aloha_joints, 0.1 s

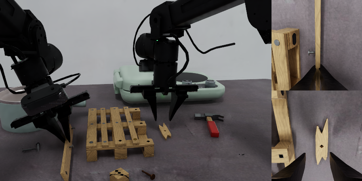R joints 28 128 109 -70 -1 29, 381 -95 47, 0 2 -100, -1 -100 -2, 35. L joints -19 105 69 -47 19 158, 318 142 35, 1 -34 -94, -5 94 -34, 6. Camera -227 59 315, 94 -13 -30, -13 -99 0
[-0.330, 1.841, 1.209, -0.822, 0.324, 2.756, 0.06, 0.489, 2.228, 1.898, -1.228, -0.010, 0.498, 0.40]

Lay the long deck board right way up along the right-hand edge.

[-0.273, 1.768, 1.070, -0.692, 0.499, 2.791, 0.00, 0.485, 2.225, 1.912, -1.260, 0.011, 0.503, 0.41]
